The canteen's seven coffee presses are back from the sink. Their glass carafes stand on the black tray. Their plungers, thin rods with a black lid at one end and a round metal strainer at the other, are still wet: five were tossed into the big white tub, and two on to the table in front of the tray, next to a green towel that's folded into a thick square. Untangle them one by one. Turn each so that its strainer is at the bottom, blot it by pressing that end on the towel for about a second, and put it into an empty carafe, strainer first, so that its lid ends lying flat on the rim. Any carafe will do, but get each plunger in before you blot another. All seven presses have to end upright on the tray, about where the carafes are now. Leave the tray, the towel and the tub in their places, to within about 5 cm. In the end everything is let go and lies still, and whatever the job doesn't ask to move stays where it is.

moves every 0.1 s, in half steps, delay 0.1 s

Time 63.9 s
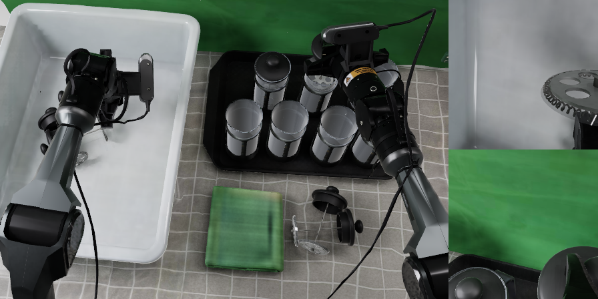C565 R551695395485541590599500517026 L445723382493593535502535406004

R496518498498498498490
R496518498
R496520498
R496524498
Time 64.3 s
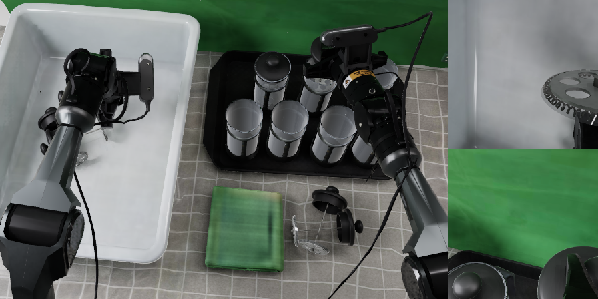C565 R551697395485541590599499517026 L445723382493593535502535406004

R496522498
R498522500
R498520500
R498518500
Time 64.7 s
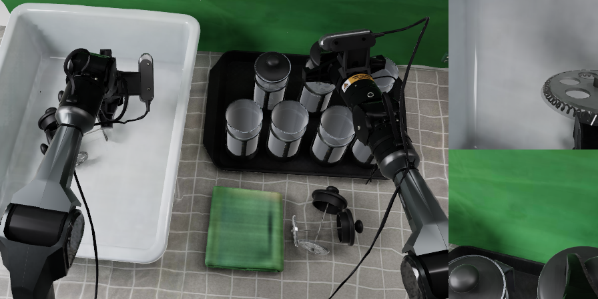C565 R551700395485542590599499517026 L445723382493593535502535406004

R496518498
R496520498
R498520500
R498520500
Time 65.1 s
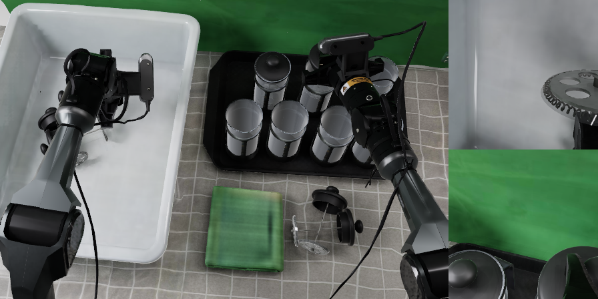C565 R551702395485541590599499517026 L445723382493593535502535406004

R498522500
R496518498
R496520498
R496520498
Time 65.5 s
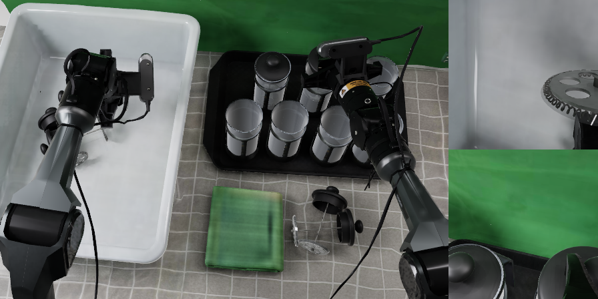C565 R551705395485541590599499517026 L445723382493593535502535406004

R498518500
R498520500
R498520500
R496520498
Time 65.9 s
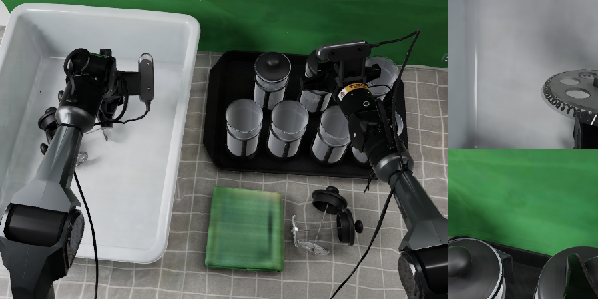C565 R551707396485541590599499517026 L445723382493593535502535406004

R496520498
R496520498
R498518498
R498520498
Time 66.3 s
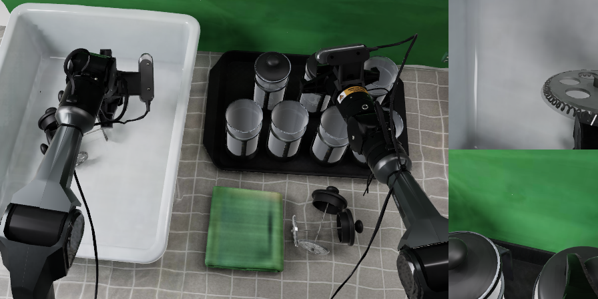C565 R551710396485541590599499517026 L445723382493593535502535406004

R498522498
R496520498
R496514498
R496508498
